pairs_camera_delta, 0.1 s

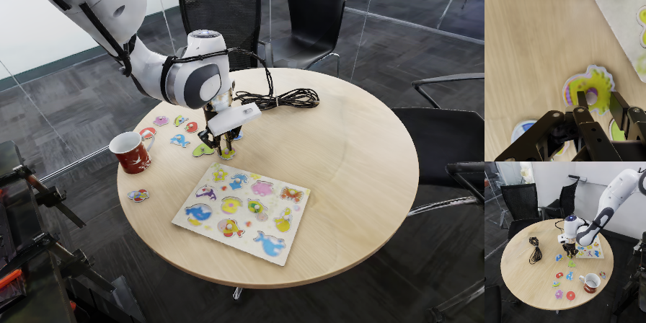R -55 -39 824, 8 69 72, -86 42 -30, 30. Camera 589, -9 -68 -73

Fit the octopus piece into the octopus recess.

position x=+5 y=+0 z=+4 rotation rx=+0.3 ry=+0.5 rz=-0.7 grip=+1
